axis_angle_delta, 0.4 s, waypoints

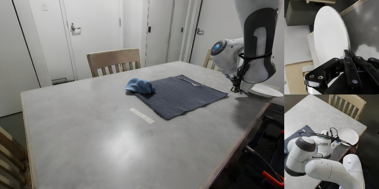R 319 -318 38, -29 -75 -59, 23 55 -81, 6. Camera 190 518 312, 66 -59 -47, -64 -76 5

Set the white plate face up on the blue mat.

position: 2.5 4.5 7.0; rotation: -0.48 0.23 0.85 8.6; gripper: 0.0
